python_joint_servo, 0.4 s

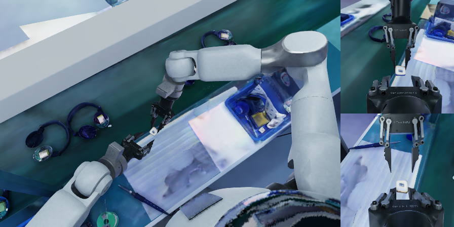R joints 13 50 -74 90 32 -8 -59, 400 -41 122, -24 52 -82, 91 42 0, 27. L joints 29 -29 41 -121 -54 30 4, 380 1 140, 32 -69 -64, -90 -43 0, 51. Camera 108 56 1008, 34 -19 -92, -49 -87 0
right.servo_j([0.236, 0.875, -1.285, 1.564, 0.566, -0.143, -1.037])
right.gripper.move(0.027)
left.servo_j([0.508, -0.504, 0.721, -2.111, -0.939, 0.528, 0.070])
left.gripper.move(0.051)

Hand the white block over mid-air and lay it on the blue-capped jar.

right.gripper.move(0.012)
left.servo_j([0.453, -0.550, 0.800, -2.073, -0.951, 0.512, 0.033])
left.gripper.move(0.050)
